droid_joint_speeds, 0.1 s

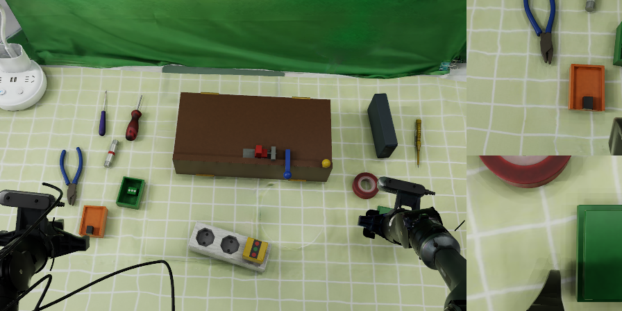R joints 5 100 -47 -8 24 20, 333 -287 17, 26 -4 -96, -14 -99 0, 64. L joints 12 55 -40 -10 45 19, 245 330 175, 57 0 -82, 1 -100 1, 0. Camera 11 9 1027, 42 3 -91, 7 -100 0

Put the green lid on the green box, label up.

[0.01, -0.01, 0.02, -0.04, -0.03, 0.04, 0.42, 0.00, 0.00, 0.00, 0.00, 0.00, 0.00, 1.00]
